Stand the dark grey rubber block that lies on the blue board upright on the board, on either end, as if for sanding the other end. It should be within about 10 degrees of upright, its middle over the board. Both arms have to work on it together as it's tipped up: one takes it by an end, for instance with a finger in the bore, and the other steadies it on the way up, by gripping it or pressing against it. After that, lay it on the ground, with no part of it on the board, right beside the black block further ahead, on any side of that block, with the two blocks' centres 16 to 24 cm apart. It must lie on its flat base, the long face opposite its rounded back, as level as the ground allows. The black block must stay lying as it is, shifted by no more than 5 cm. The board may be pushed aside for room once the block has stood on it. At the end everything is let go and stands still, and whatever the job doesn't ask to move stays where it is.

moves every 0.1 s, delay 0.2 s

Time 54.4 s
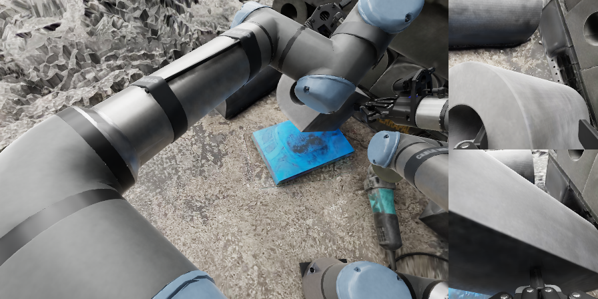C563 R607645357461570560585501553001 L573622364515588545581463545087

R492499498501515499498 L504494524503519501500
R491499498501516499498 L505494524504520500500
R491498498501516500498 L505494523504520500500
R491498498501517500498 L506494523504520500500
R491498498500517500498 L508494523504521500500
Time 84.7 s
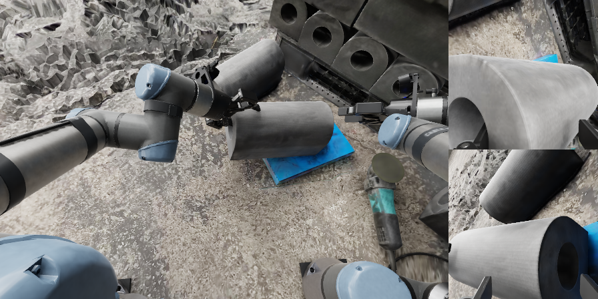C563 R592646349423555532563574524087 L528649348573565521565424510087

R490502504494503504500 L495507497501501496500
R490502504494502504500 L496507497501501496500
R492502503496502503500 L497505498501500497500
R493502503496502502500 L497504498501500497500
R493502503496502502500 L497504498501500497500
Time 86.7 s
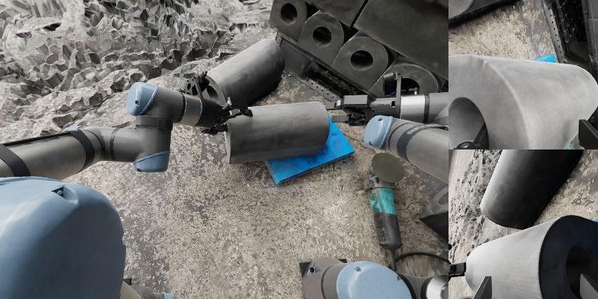C563 R584648352420553530557582508087 L525655347579558521557418508088

L498505498500500498500
L498505497
L498505497
L499504496
L499504497
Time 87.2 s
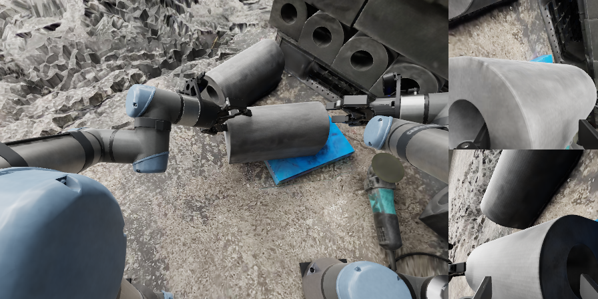C563 R584648352420552530557582508087 L524655347580556522556417507087

L499503497
L499503497
L499502498
hold
hold
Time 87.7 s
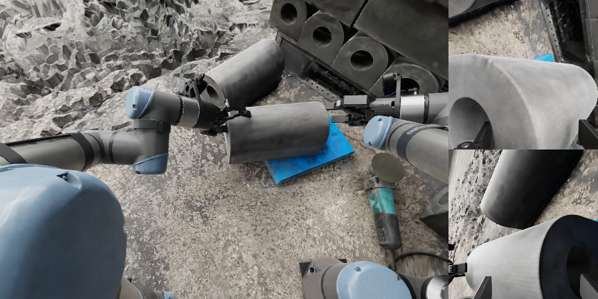C563 R584648352420552530557582508087 L524656347580555522555417507087

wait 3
R496504502499501500500
R491508504 L501500501
R490509504499502500500
R486512505 L501500502500501501500
R485512506
R484512506
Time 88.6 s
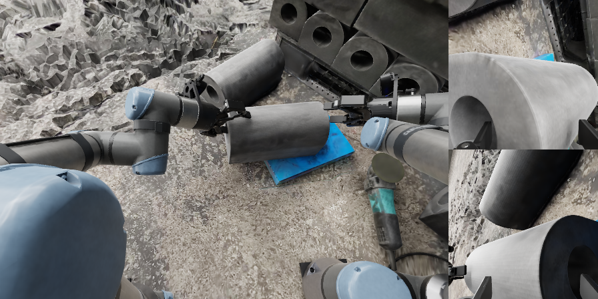C563 R583649353420553530557582508087 L524656347580555521555417508087

R484512506 L500501501500501502500
R485511506
R485510505
R488509504
R489508504
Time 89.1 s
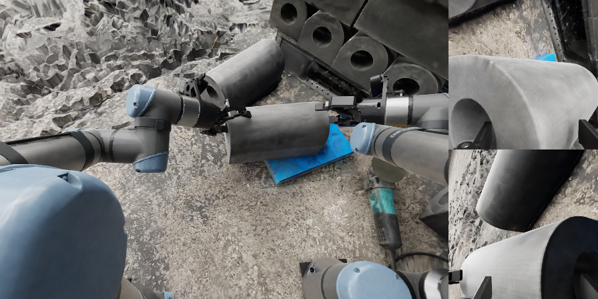C563 R578652354421553531557582507087 L524656347580557520556418507087

R490508504
R491507504
R493506503
R494505502
R496503501500500500493 L500500500500500500493
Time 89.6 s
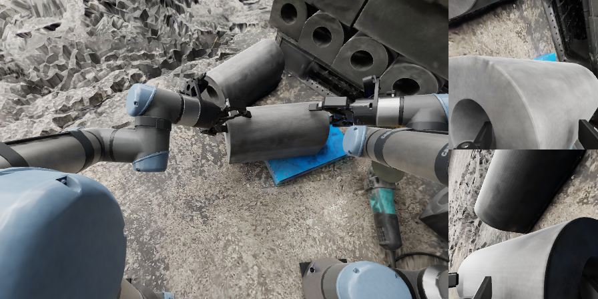C563 R575655356421553531557582507087 L524656347580557520557418507087

R497502501500500500493 L500500500500500500493
R498501500500500500489 L500500500500500500489
R499501500500500500489 L500500500500500500489
R500501500500500500489 L500500500500500500492
R499500500500500500493 L500500500500500500493
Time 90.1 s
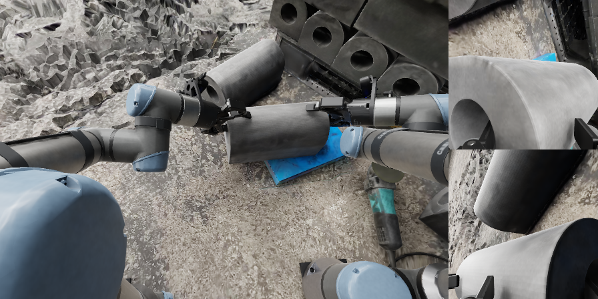C563 R574655356421553531557582507082 L524656347580557520557418507081

R499500500500500500491 L500500500500500500493
R498499500500500501493 L500500500500500500493
R501500499500500501460 L500500500500500500460
R501500499500500501460 L500499500500500500460
R501500499500500501460 L500499500500500500460
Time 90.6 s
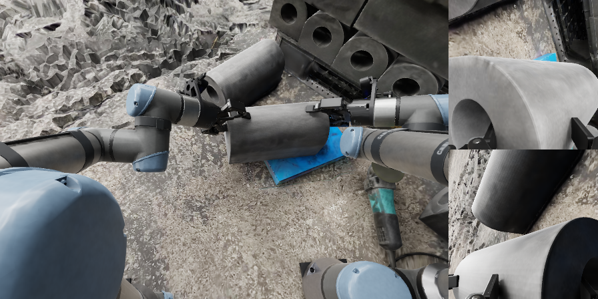C563 R574656356421553531557582507075 L524656347579557521557418507075

hold
R500499499 L500498500
R500498500 L499498500
R500497500 L500497500
R500496500 L500496500
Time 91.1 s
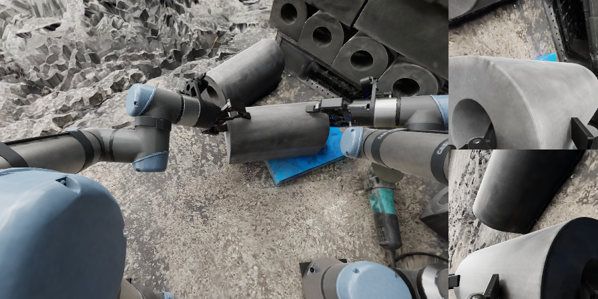C563 R574656356421553531557582507075 L524656347579557520557418507075

R500495500 L500495500
R500494500 L500493501
R500493500 L500492501
R500492501 L500492501
R500492501 L500491502
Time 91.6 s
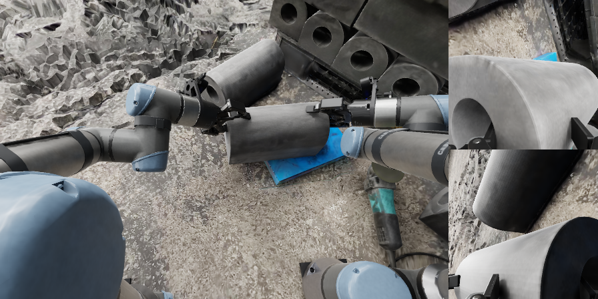C563 R574656356421553530557582506075 L524656347579558520557418508075

R500491502 L500491502
R500491502 L500491502
R500490502 L500490502
R500490502 L500490502
R500490502 L500490502
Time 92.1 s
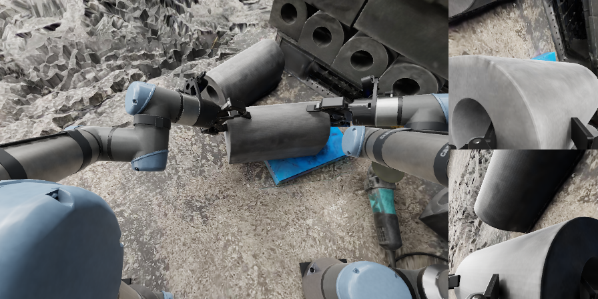C563 R574654355421553530557582506075 L524655346579558520557418508075

R500490502 L500490502
R500490502 L500489502
R500491502 L500491502
R500492502 L500492502
R500494502 L500494502
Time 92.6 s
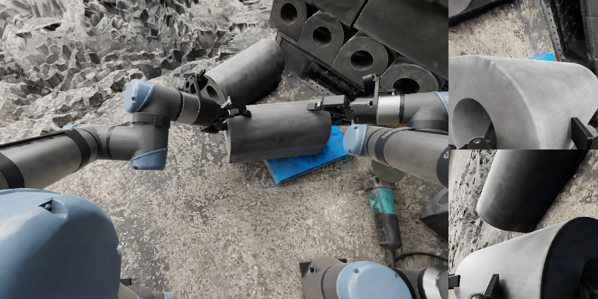C563 R574653355421553530557582506075 L524653346579558520557418508075

R500495502 L500495502
R500495502 L500495502
R500496502 L500496502
R500496502 L500496502
R500496502 L500496502
R498496502 L497496502
R495496502 L495496502
R490496502 L490496503
R486496502 L486496502
R482497502 L482496502
